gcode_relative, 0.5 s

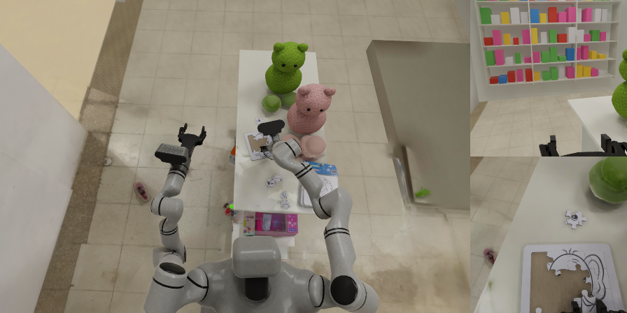R 553 -61 28, 46 10 -88, 27 -96 3, 25. L 527 234 211, 96 -12 -26, -13 -99 -2, 62. Camera 23 60 1119, 40 2 -92, 4 -100 0

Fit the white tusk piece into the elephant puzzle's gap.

T1 G91 G1 X4.4 Y2.3 Z-9.1 A-0.2 B0.2 C0.3 S24.2
